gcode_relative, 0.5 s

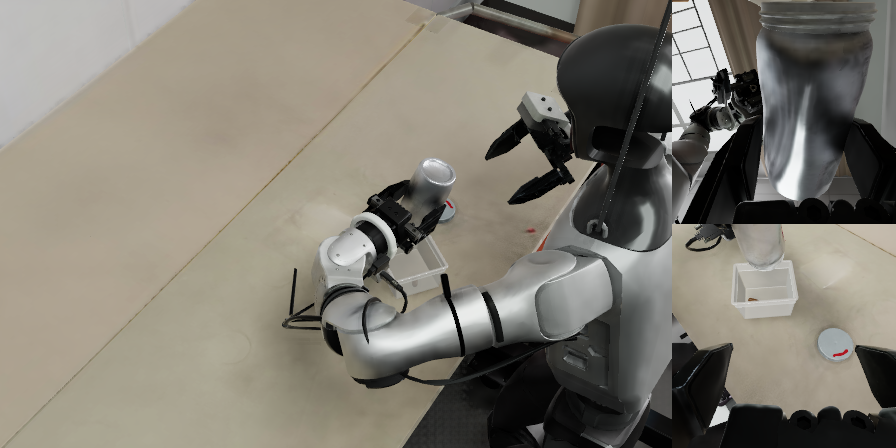R 196 -130 123, 52 65 -55, 78 -63 -1, 84. L 247 -8 149, -7 -99 -11, 98 -9 19, 48. Camera -181 763 1036, 41 -55 -73, -80 -60 0

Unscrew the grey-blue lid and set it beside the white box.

T1 G91 G1 X0.0 Y0.0 Z0.0 A0.0 B0.0 C0.0 S84.5
T2 G91 G1 X5.0 Y19.3 Z-6.8 A2.5 B32.5 C11.5 S4.4
